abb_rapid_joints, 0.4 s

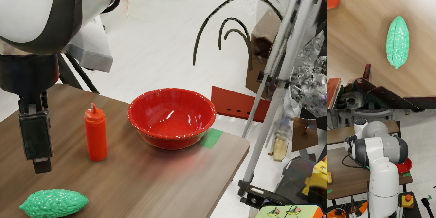R joints -13 33 16 -111 -14 143 -35, 622 23 123, 0 0 -100, -71 70 0, 88. Camera 200 389 556, 43 -70 -56, -85 -52 0
MoveAbsJ [-13.2,33.0,15.7,-111.0,-13.9,142.8,-34.7], vmax, fine, tool0;
g_MoveTo 87.6;

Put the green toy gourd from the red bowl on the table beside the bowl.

MoveAbsJ [-13.4,32.2,15.8,-111.7,-13.6,142.6,-35.2], vmax, fine, tool0;
g_MoveTo 87.9;
